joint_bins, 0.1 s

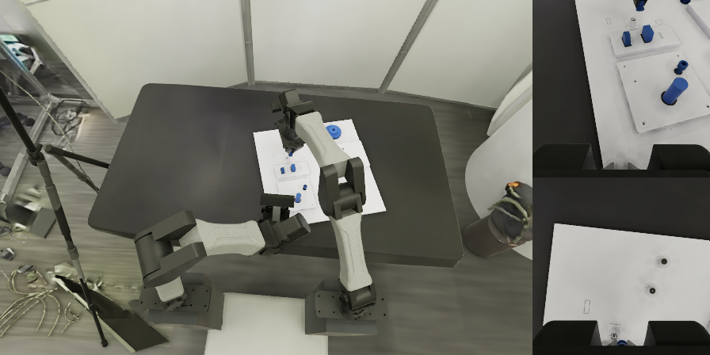R joints 20 137 124 -57 0 2, 476 -72 57, 32 11 -94, 32 -95 0, 9. L joints -64 100 51 -13 -40 -52, 229 -31 19, 74 -4 -67, -4 -100 1, 15. Camera -95 -15 934, 47 2 -88, 5 -100 0

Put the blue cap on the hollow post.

128 127 125 131 128 129 0 128 128 128 128 128 128 50
